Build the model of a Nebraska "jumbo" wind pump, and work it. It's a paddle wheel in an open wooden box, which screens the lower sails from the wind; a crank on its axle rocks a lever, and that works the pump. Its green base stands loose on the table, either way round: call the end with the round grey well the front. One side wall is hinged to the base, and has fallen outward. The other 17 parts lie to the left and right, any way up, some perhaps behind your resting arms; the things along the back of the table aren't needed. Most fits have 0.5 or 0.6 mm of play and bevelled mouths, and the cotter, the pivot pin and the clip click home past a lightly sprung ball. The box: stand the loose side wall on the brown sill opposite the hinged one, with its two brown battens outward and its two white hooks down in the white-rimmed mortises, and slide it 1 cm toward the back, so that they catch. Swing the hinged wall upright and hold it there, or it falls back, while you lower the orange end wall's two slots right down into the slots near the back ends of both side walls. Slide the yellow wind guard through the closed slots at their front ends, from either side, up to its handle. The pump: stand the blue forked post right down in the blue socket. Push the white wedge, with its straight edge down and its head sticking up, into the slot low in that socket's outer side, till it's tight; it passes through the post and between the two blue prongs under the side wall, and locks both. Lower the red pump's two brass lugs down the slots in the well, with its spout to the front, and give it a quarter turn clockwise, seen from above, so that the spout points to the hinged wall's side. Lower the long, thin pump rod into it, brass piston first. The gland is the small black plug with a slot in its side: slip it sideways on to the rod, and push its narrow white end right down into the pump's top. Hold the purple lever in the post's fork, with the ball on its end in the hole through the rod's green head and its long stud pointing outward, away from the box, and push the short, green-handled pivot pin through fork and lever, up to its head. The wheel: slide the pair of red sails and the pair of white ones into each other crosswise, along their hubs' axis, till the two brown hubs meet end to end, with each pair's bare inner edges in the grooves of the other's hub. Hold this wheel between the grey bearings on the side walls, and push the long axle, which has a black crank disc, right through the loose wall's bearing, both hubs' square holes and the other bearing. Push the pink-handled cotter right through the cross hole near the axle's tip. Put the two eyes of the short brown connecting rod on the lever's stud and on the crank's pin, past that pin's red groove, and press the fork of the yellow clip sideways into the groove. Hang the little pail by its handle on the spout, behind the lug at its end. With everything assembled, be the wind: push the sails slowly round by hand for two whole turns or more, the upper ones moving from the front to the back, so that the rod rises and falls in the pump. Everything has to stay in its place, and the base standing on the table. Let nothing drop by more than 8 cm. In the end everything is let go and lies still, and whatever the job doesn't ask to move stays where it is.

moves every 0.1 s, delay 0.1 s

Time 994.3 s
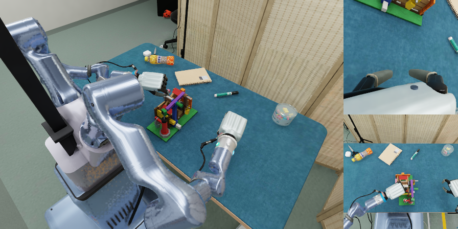C548 R546652377484582554547458578027e495598279 L487658423554584505579451463000e366624429

L505511504
L510499510
L513490512e511494517
L512489512e510493518
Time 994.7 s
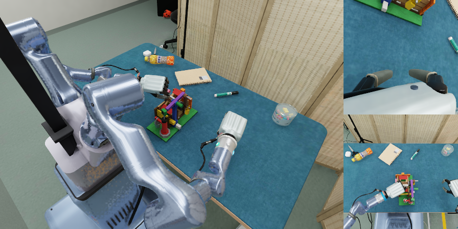C548 R546652377484582554547458578027e495598279 L489659426554584504579451464000e369624430

L512491513
L513493514
L513496515
L513497514
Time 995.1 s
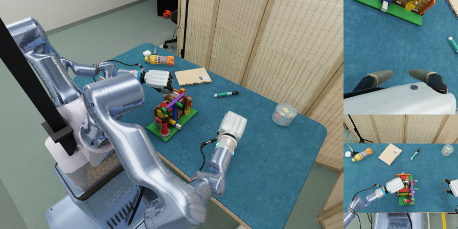C548 R546652377484582554547458578027e495598279 L494657432554584504579451464000e374622435

L514500514
L514502513
L513505512
L513506511
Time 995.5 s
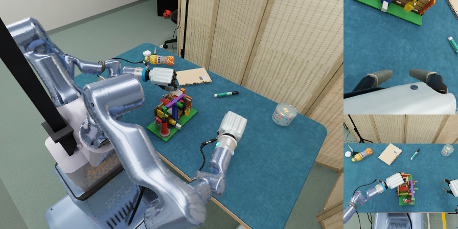C548 R546652377484582554547458578027e495598279 L498659438554584505579451463000e380621438

L512509509
L511511508
L507506503
L504500499
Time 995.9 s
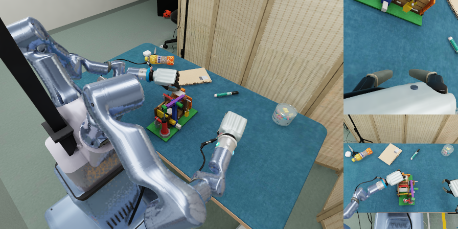C548 R546652377484582554547458578027e495598279 L501663442553584505580452464000e385621439

L501474496
L500452496
L489464489
L479490481
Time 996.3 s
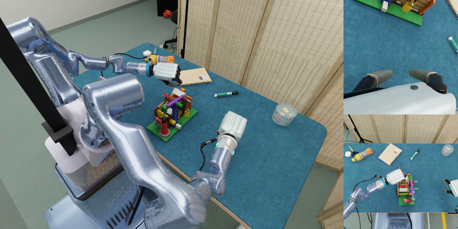C548 R546652377484582554547458578027e495598279 L501650439555584503578450463000e380619440

L476503475
L485500484
L488500488
L488500488
